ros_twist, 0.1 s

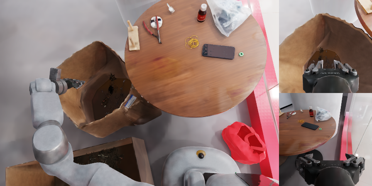R 295 -341 186, 77 23 -60, 29 -96 1, 102. L 504 714 68, 44 -9 -89, -21 -98 0, 35. Camera 161 202 1040, 26 17 -95, 4 -99 -16

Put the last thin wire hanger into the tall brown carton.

right_twist: {linear: {x: 0.000, y: 0.000, z: 0.000}, angular: {x: 0.00, y: 0.00, z: 0.00}}
right_gripper: {position: 0.102}
left_twist: {linear: {x: -0.056, y: -0.018, z: 0.080}, angular: {x: 0.06, y: 0.35, z: -0.02}}
left_gripper: {position: 0.075}
